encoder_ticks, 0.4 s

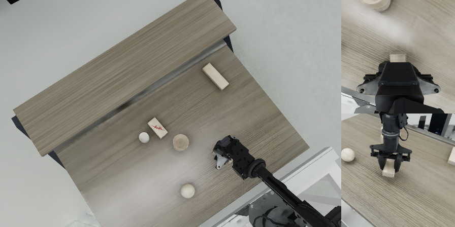R joints 6 0 37 -1 53 -22, 246 27 40, -2 -1 -100, 48 -88 0, 29. Camera 284 185 934, 16 -10 -98, -53 -85 0
2116,2050,2469,2036,2653,1803,29

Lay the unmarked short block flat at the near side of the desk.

2114,2073,2492,2035,2607,1790,19
